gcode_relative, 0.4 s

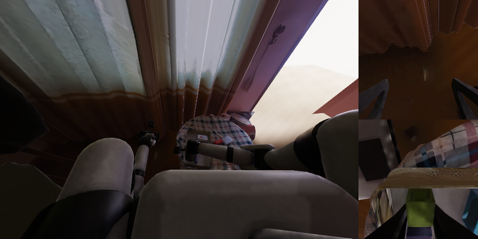R 362 -16 33, 0 0 -100, 99 -15 0, 31. L 529 283 78, 71 14 -69, -3 -97 -22, 89. Base. Camera 65 61 722, 70 0 -72, 0 -100 0

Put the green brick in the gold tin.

T1 G91 G1 X-0.2 Y1.3 Z-3.0 A0.1 B0.0 C0.2 S26.7
T2 G91 G1 X0.0 Y0.0 Z0.0 A0.0 B0.0 C0.0 S89.8
